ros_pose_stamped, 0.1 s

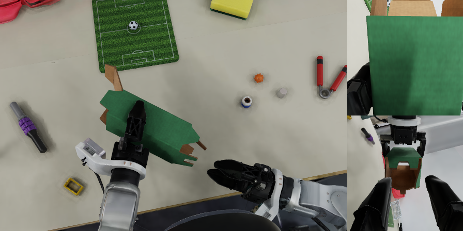R 191 -67 120, 47 88 13, 11 -20 97, 38. L 310 58 129, 94 -29 -19, 13 -23 96, 64. Camera 103 28 672, 34 -7 -94, -20 -98 0
right_pose: {position: {x: 0.1908, y: -0.0674, z: 0.1201}, orientation: {x: 0.221, y: 0.621, z: 0.743, w: 0.111}}
right_gripper: {position: 0.0383}
left_pose: {position: {x: 0.3101, y: 0.0584, z: 0.1292}, orientation: {x: 0.660, y: 0.402, z: 0.422, w: 0.474}}
left_gripper: {position: 0.0641}

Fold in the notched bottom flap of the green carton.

right_pose: {position: {x: 0.1908, y: -0.0674, z: 0.1200}, orientation: {x: 0.221, y: 0.621, z: 0.744, w: 0.111}}
right_gripper: {position: 0.0378}
left_pose: {position: {x: 0.3093, y: 0.0567, z: 0.1311}, orientation: {x: 0.659, y: 0.399, z: 0.423, w: 0.477}}
left_gripper: {position: 0.0234}
